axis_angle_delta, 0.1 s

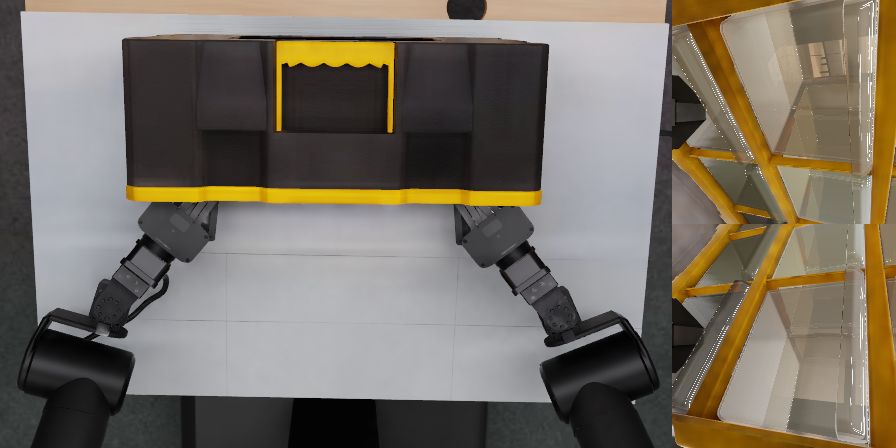R 343 -127 76, 75 61 -26, 64 -77 0, 0. L 341 137 72, 75 -61 -27, -63 -77 -1, 0. Camera 515 4 1173, -21 0 -98, 2 -100 0

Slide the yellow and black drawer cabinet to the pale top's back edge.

right position: 0.1 0.0 0.0; rotation: -0.14 0.30 -0.95 0.3
left position: 0.5 0.0 0.3; rotation: -0.67 -0.56 0.49 0.5
